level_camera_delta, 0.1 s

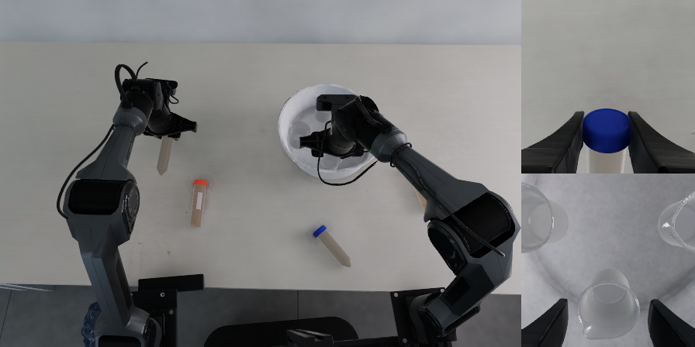R 148 821 366, -2 99 16, 100 2 0, 61. L -245 880 440, -1 100 10, 99 2 -12, 34. Camera 959, -2 94 35, 100 2 0

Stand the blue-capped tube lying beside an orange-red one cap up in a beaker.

R500472492501496500499 L526457504516504500489
